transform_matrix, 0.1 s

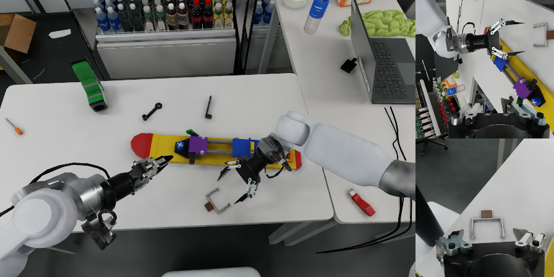R 427 -29 47, -37 60 -71, 85 53 1, 88. L 439 129 271, 61 -60 -52, -20 51 -83, 29. Camera 168 37 896, 47 -1 -88, -3 -100 0
right matrix: -0.377 0.849 -0.371 0.427 0.596 0.529 0.604 -0.029 0.709 0.006 -0.706 0.047; gripper: 0.088
left matrix: -0.769 -0.202 0.606 0.439 -0.610 0.515 -0.602 0.129 -0.190 -0.833 -0.520 0.271; gripper: 0.029

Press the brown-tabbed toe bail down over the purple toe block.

right matrix: -0.378 0.848 -0.372 0.421 0.595 0.530 0.604 -0.021 0.709 0.007 -0.705 0.038; gripper: 0.089
left matrix: -0.770 -0.202 0.605 0.439 -0.609 0.516 -0.602 0.129 -0.191 -0.833 -0.520 0.271; gripper: 0.028
